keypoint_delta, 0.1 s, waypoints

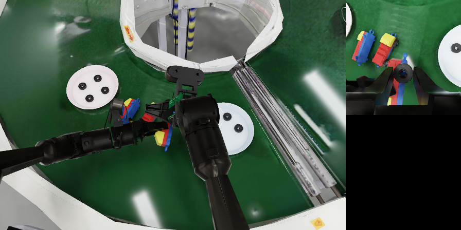R 0 575 276, -15 89 44, 98 20 -6, 27. L -30 617 254, 95 15 26, -19 97 13, 31. Camera 748, -1 90 43, 100 1 0

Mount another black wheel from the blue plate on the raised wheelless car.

R501494501527502505475491509 L500501499506469497494529505
